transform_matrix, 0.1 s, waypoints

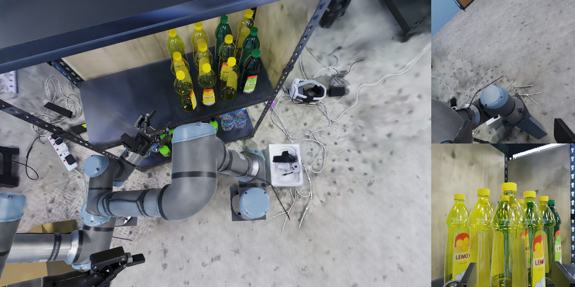R 349 44 849, 76 -63 16, -64 -77 1, 80. L -138 19 1138, 4 -77 -64, -83 33 -45, 87. Camera 3 -151 1677, 26 -1 -97, -4 -100 0
right matrix: -0.113 -0.635 0.764 0.349 0.108 -0.772 -0.626 0.044 0.988 0.011 0.156 0.849; gripper: 0.080
left matrix: -0.559 -0.828 0.039 -0.138 -0.545 0.332 -0.770 0.019 0.625 -0.452 -0.637 1.138; gripper: 0.087

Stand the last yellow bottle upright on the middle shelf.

done
